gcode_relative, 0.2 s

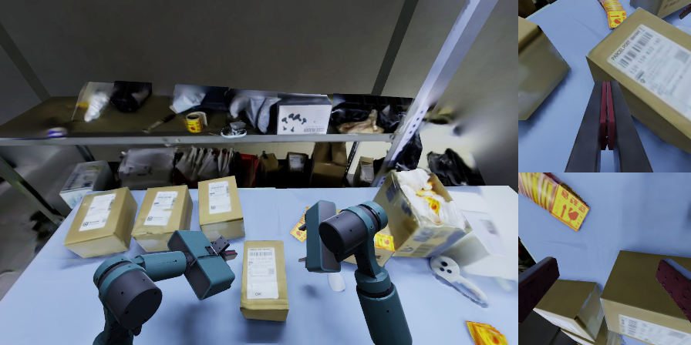R 508 -119 115, 32 22 -92, -95 9 -31, 78. L 466 76 132, 46 -53 -71, -75 -66 0, 0. Base. Camera 206 3 665, 74 0 -68, 1 -100 0

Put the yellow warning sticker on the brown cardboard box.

T1 G91 G1 X17.4 Y-11.9 Z13.5 A-5.6 B2.7 C-4.3 S82.4
T2 G91 G1 X-0.2 Y3.9 Z13.1 A-0.5 B0.1 C-5.9 S0.0
